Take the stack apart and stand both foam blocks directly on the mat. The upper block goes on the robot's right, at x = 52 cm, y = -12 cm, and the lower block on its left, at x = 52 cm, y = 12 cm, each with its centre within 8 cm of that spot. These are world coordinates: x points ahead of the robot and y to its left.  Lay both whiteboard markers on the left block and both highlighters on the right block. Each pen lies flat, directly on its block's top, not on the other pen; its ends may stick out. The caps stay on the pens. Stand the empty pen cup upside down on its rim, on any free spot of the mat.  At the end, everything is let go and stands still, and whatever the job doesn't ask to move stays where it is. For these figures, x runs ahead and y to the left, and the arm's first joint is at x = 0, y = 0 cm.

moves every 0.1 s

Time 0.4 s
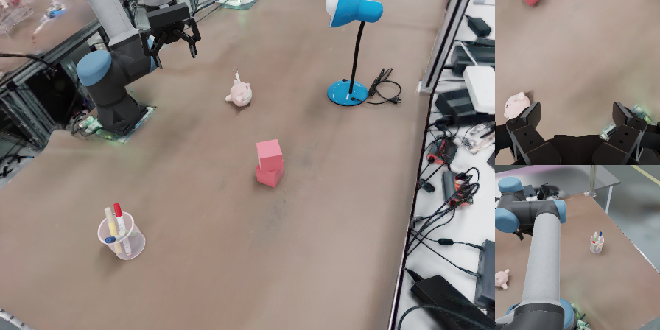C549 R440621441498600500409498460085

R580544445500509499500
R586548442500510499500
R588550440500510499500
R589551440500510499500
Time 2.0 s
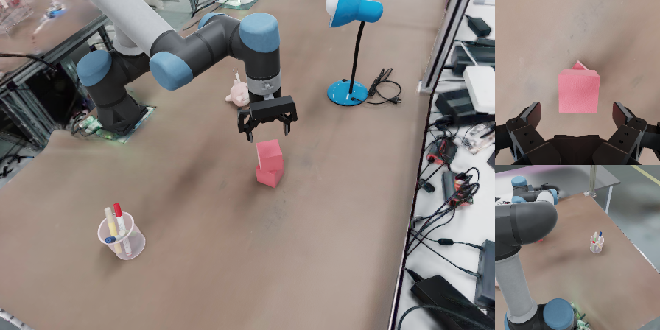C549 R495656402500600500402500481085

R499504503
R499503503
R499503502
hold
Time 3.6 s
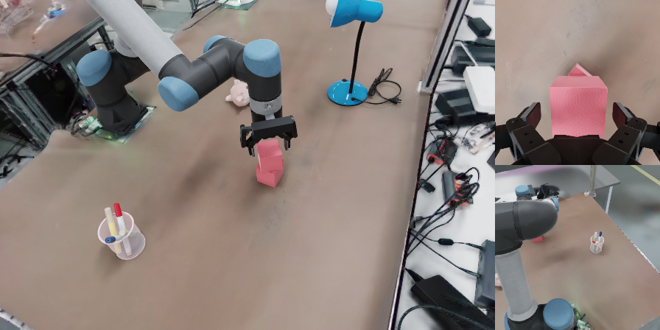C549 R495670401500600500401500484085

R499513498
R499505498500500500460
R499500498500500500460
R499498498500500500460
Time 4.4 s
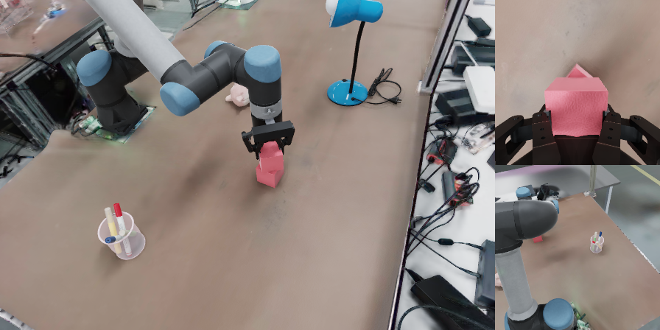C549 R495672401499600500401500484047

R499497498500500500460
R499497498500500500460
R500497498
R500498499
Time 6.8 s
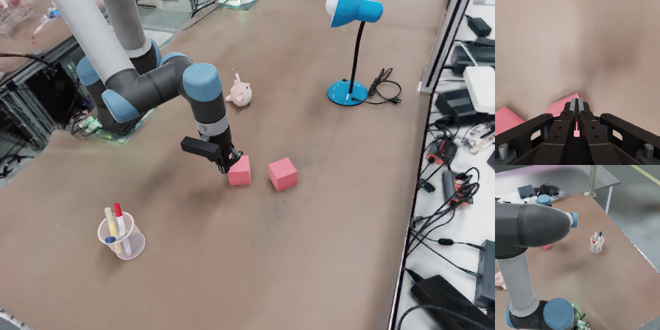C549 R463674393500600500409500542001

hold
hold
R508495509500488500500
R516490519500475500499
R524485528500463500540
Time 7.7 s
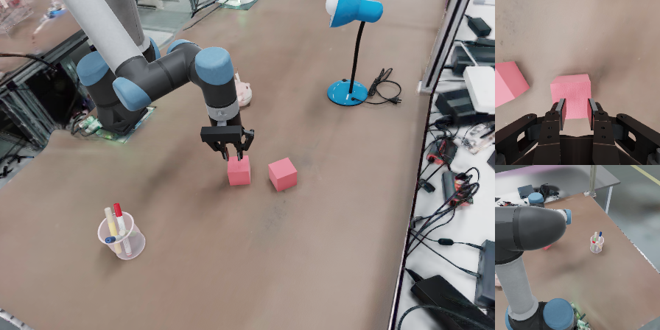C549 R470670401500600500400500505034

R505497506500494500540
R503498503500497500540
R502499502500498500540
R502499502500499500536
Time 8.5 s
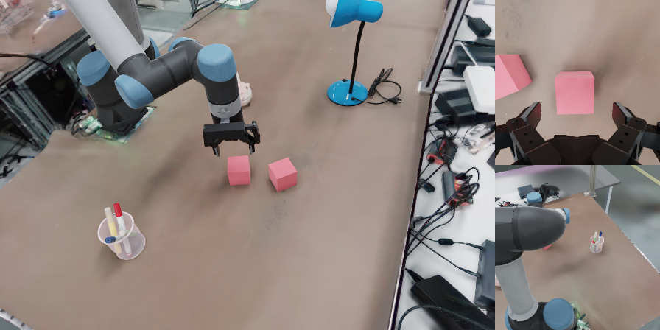C549 R471669402500600500400500501084

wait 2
R501512500500499500500
R502524500
R502544500500497500500
R502560501
R501558501
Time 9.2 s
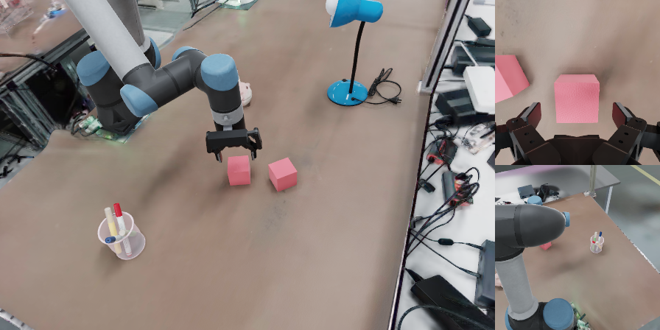C549 R472677401500600500400500500084

R500552501
R499535502
R498521502
R498511502501500500460
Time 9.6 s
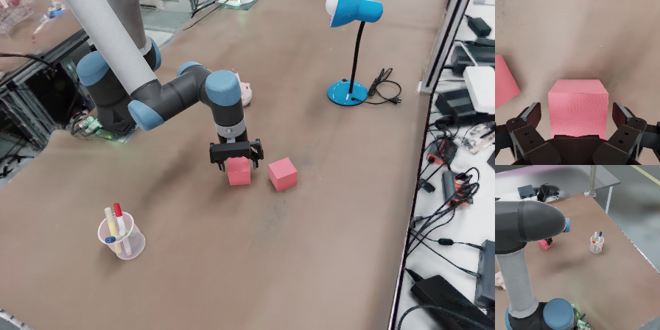C549 R472686401500600500400500499084

R498505502501500501460
R498503502501500501460
R498502501
R499502501500500500460
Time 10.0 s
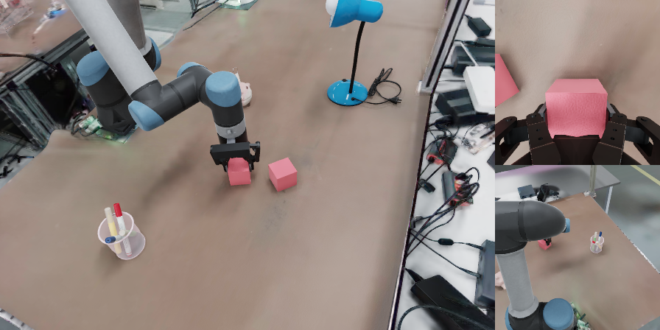C549 R472686402500600500400500499052

R499501500500500500460
R499501500500500500460
R499502500500500500460
R499502501500500500460
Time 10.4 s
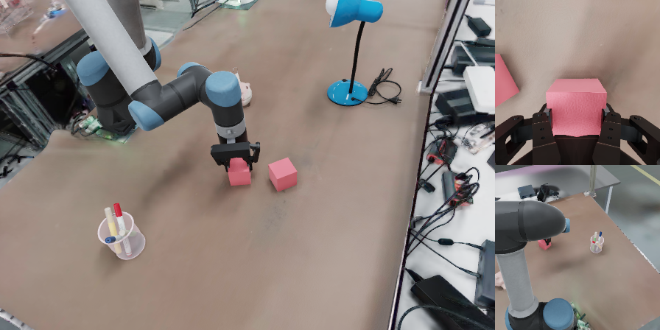C549 R472686402500600500400500499047

R499502501
R499502501
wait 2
R499489500
R499476500
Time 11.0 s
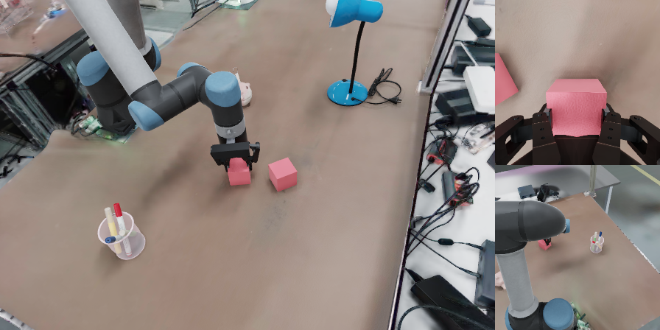C549 R472686402500600500400500499047

R497463498500506500490
R494454495500512500490
R487461490500526500490
R481471485500538500490
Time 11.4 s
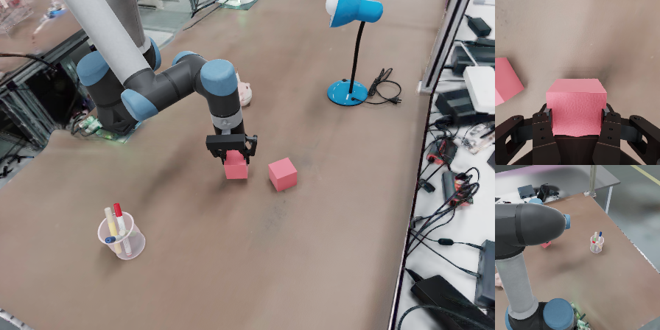C549 R471678402500600500400500505047

R480484484500540500490
R481493485500539500490
R486498489500526500490
R492499494500515500490
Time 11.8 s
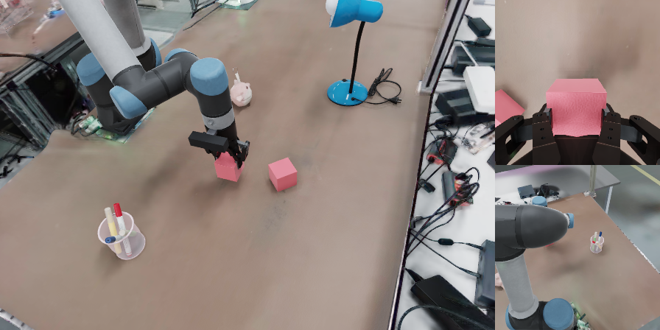C549 R466675398500600501407500538047

R496499496500507500490
R498499498
R499499498
R499499498
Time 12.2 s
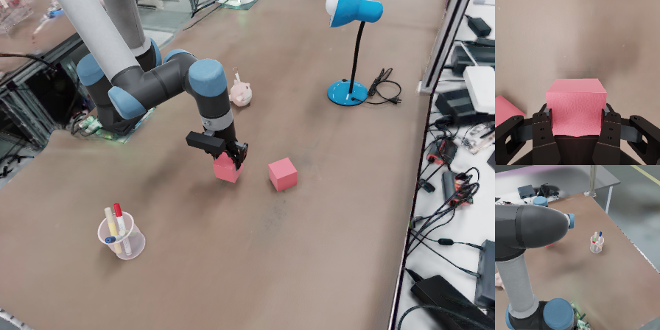C549 R465675398500600501409500542047

R499498498
R500498498
R500499499
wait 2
R500509500
R501518500
R501531500
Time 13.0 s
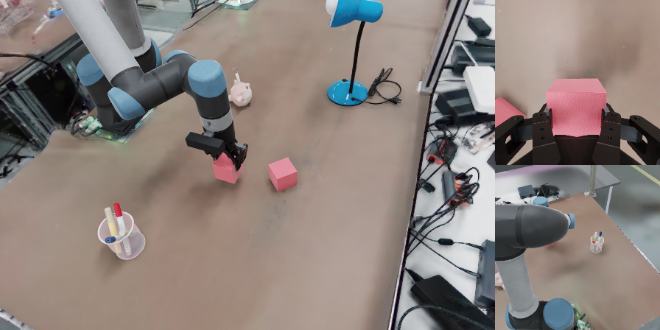C549 R465676397500600500409500542047

R500542500
R500538501
R499532501
R499521502
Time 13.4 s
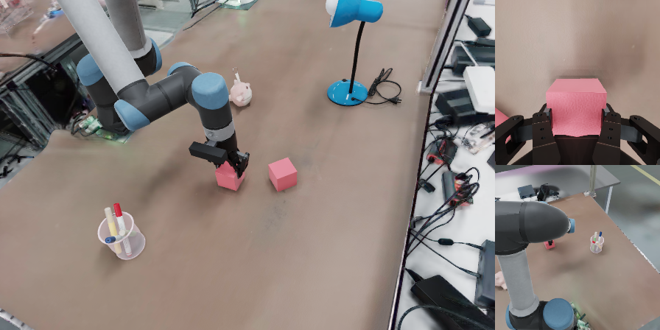C549 R465684397500600500409500542047

R499512502
R499508502500500501538
R499505502500500501538
R499505502500500501538
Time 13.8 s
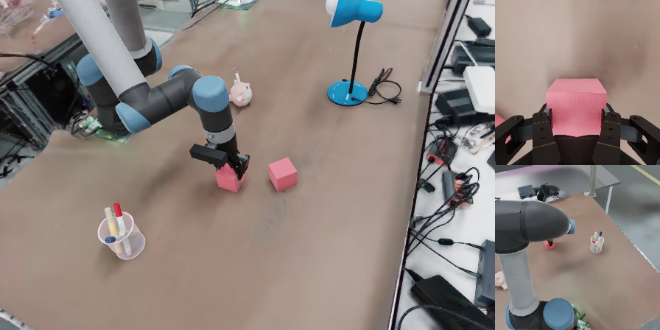C549 R465685397500600500409500542049

R499504502501500501538
R499504502501500500534
R500504503501499500519
R500503502
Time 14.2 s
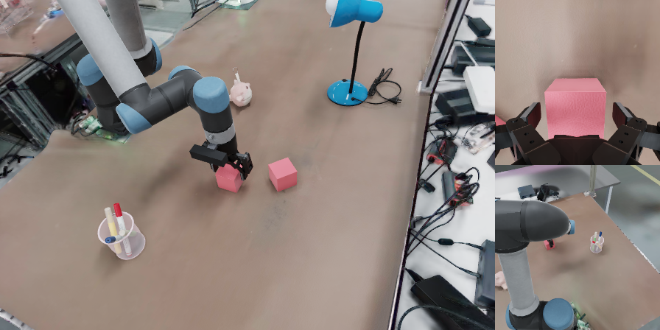C549 R465686397500600500409500542085

R500502502
hold
hold
hold
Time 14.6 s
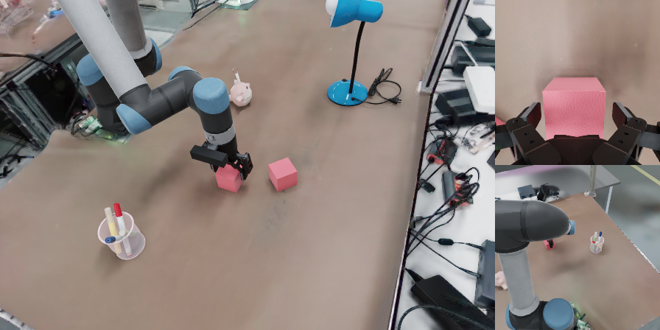C549 R465687398500600501409500542084

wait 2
R500486499
R500472499
R511457499499507500500
R522445498499513500500
R547451497499528500500
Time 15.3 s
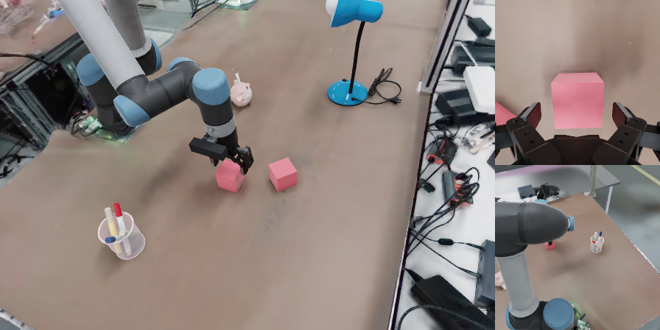C549 R467679398500600501411499546084

R570460496499541500500
R589471495499552500500
R603481495500560500500
R594487496500555500500
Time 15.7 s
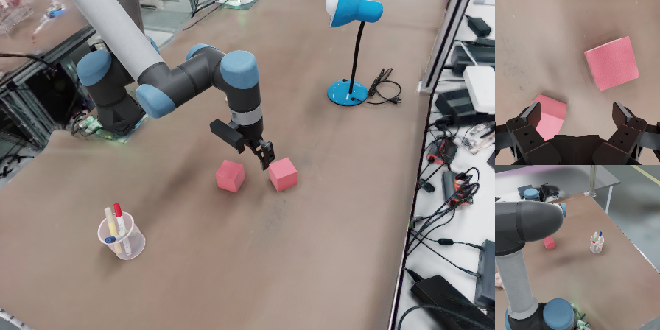C549 R486671396500600500435500576084

R583491497500548500500
R555494498500532500500
R532497499500518500500
R515498500500509500500
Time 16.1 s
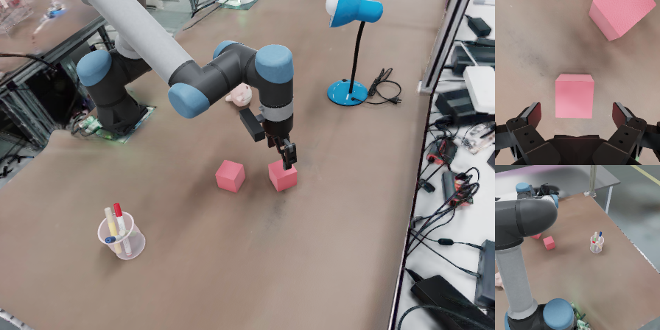C549 R502669396500600500461500592084

R506499500500504500500
R502499500
hold
hold
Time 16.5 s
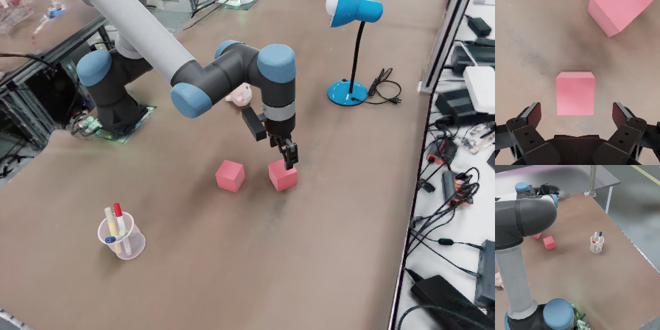C549 R502669396500600500463500593084

hold
R502512499
R502524499
R502543499
R502558499
R501556499
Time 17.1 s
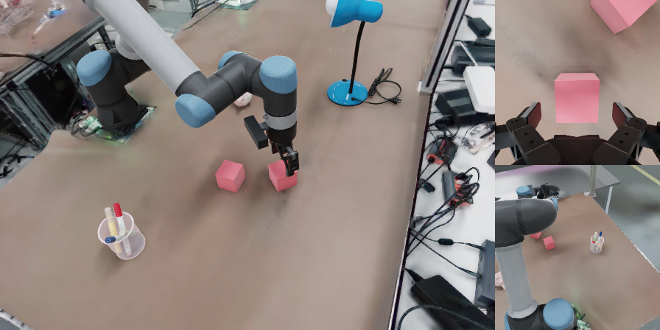C549 R503678395500600500464500593084

R500550500
R499533500
R499518501
R499508501500500501460
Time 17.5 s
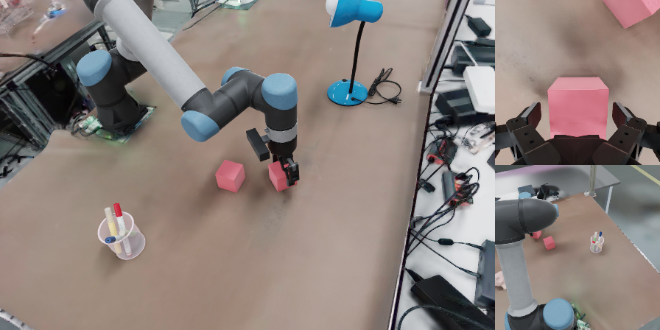C549 R503686395500600500464500593084

R499502501500500501460
R499500501500500501460
R499499500
R499499500500500500460
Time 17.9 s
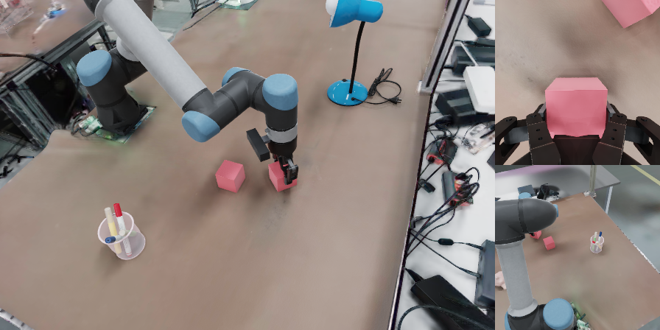C549 R503687395500600500464500593051

R499499500500500500460
R499499500500500500460
R499499500500500500460
R499484500500500500460
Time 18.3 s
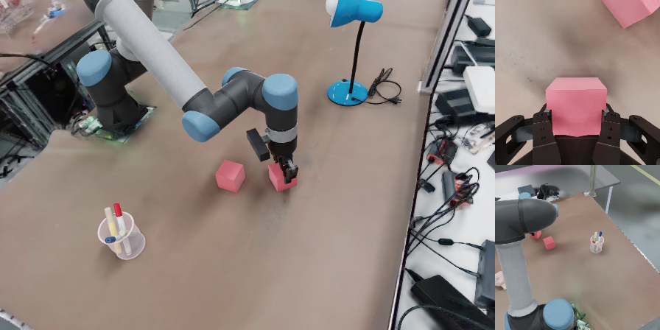C549 R503687395500600500464499593046

R500470500
R496458514500494500490
R493451529499488500490
R487462558499477499490
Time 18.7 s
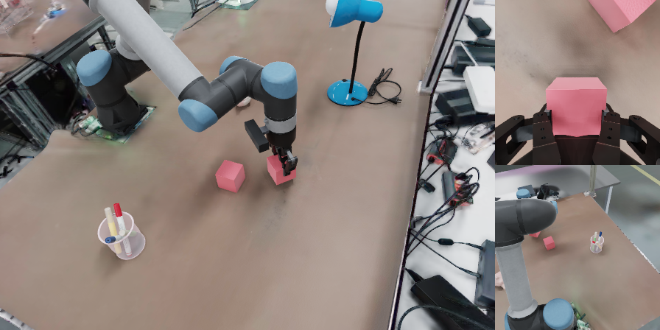C549 R503680397499600501462499592046

R481476583500468499490
R476488600500461500490
R474496609500457500490
R473499613500456500490
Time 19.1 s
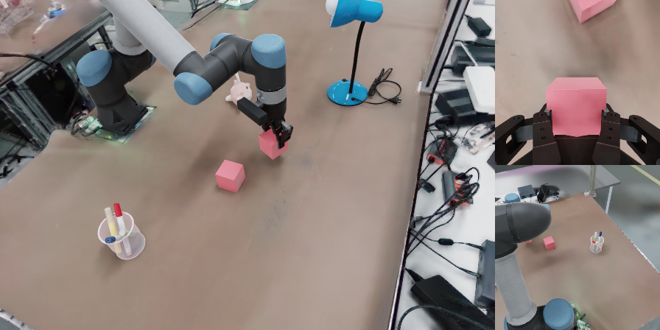C549 R498675420499600501435499576046

R472500614500455500490
R475500601500460499490
R478500588500465499490
R485500559500477499490
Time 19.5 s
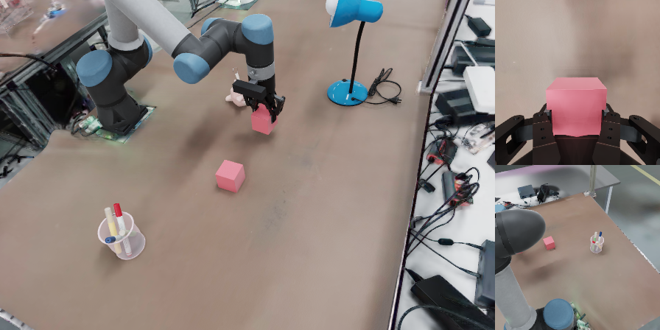C549 R492675445499600501414499550046

R491499535499486499490
R495499518499493500490
R498499508499497500490
R499499503
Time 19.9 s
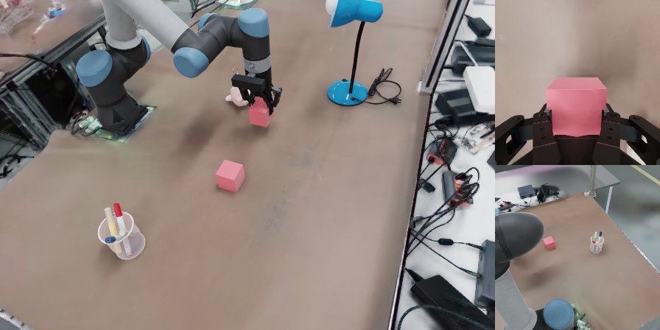C549 R490675452499600500410499543046

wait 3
R500509500
R500518500
R500531500
R500541500
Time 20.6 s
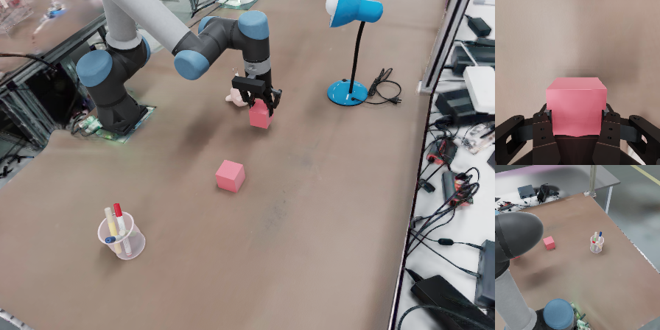C549 R490677452500600499409500542046

R500538500
R500531500
R499520500
R499511500
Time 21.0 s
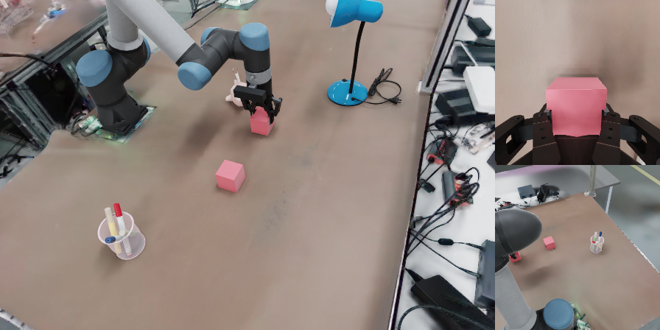C549 R490685452500600499409500542046

R499507500501500500539
R499504500501500500539
R499504500501500500539
R500503500501500500539
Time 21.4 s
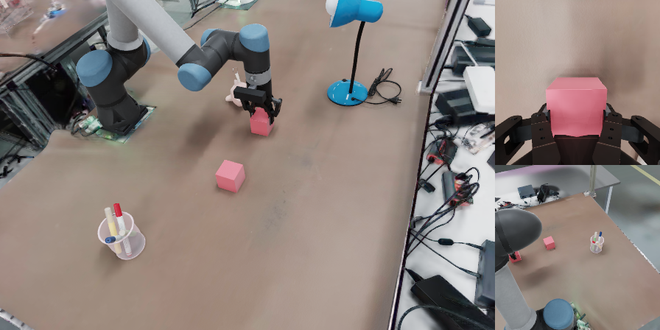C549 R490686452500600500409500542057

R500503500501500500536
R500503499500500501520
R500502499500500501505
hold
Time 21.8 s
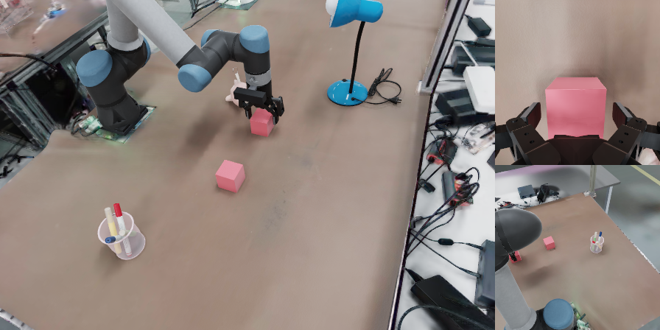C549 R490686452500600500409500542085

hold
hold
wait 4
R500485501
R500471501
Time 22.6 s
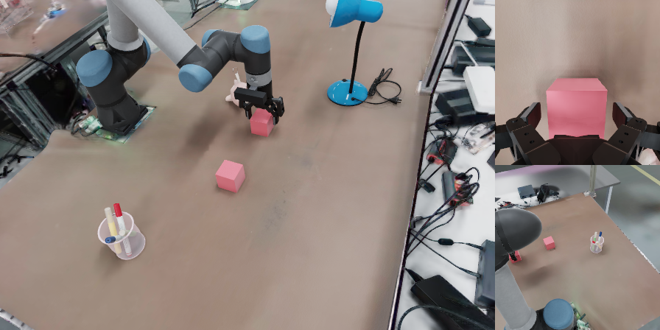C549 R490686452499600500409499542085

R490455492501501498500
R481443483501502496500
R459449464502503493500
R441459447503505491500
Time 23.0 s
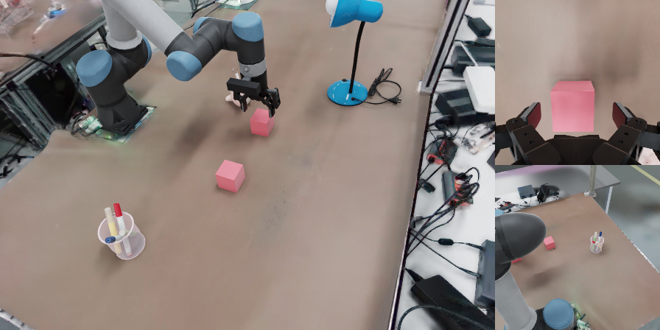C549 R486674448502600501410501543085

R426469436503505489500
R418475430504506489500
R415478427504506488460
R414480426504506488460
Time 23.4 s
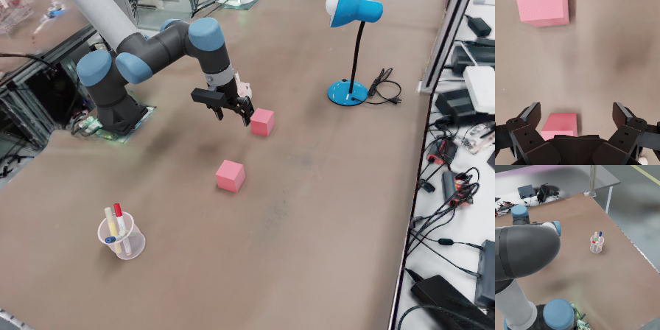C549 R467667431510599504412507548085

R414480426504506487460
R413481426504506487490
R413481426504506487460
R413481426504507488476
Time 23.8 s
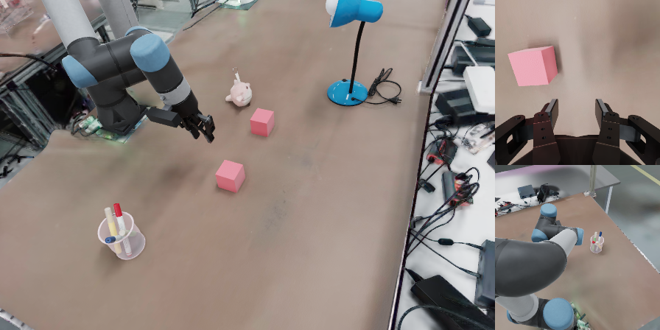C549 R446663412521598506416514552045

R413481426503507488488
R413481426503507488488
R413480426503506487500
R413479425503506487500
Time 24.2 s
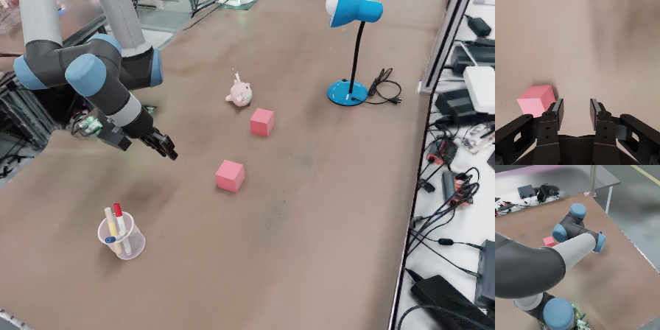C549 R425658395531595508421521558033

R413479424503506487500
R413479424504506487500
R413480424504507487500
R413480424504507488500
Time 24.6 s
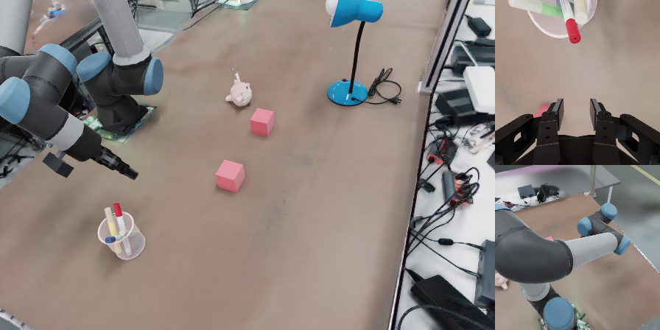C549 R405653376541591509426527562033

R421486429503506488500
R429492434503506489500
R452504452502504492500
R473515468501503494500
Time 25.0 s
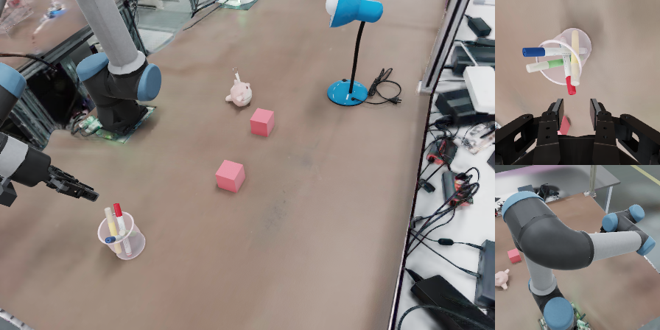C549 R388651361549587509432531566033

R489515483501502497500
R499513493
R502508497
R502505499
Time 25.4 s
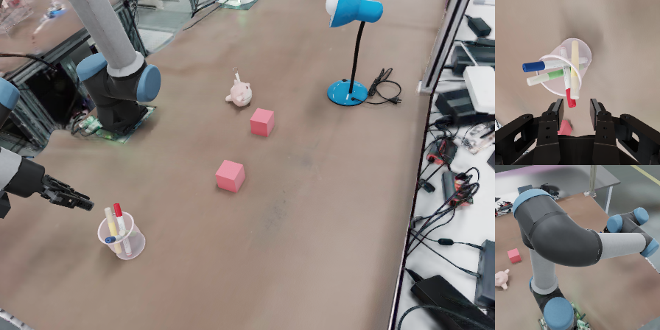C549 R386654358550586509433532568033

R502503500
R502502501
R502501501
R502501501
